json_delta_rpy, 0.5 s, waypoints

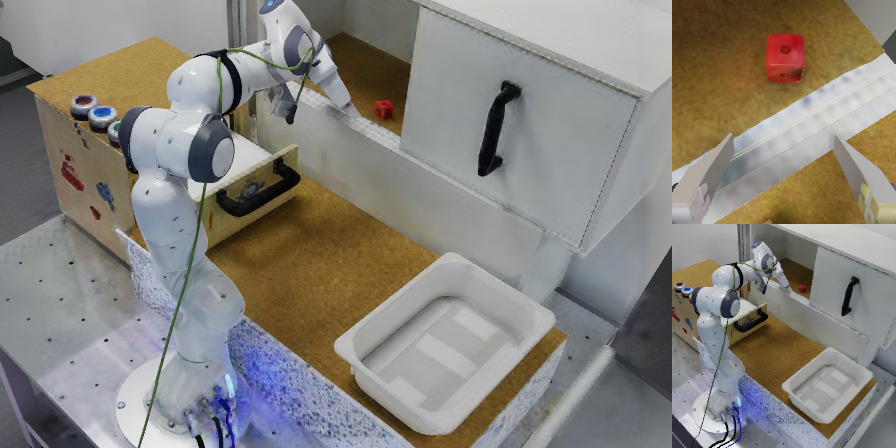R 587 109 282, 50 -29 -82, -49 -87 1, 80. Camera -621 -871 1247, 58 48 -66, 67 -74 5

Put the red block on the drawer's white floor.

{"arm": {"position": {"x": 49.2, "y": -30.2, "z": -8.8}, "rotation": {"roll": 0.1, "pitch": 0.1, "yaw": 0.2}}}
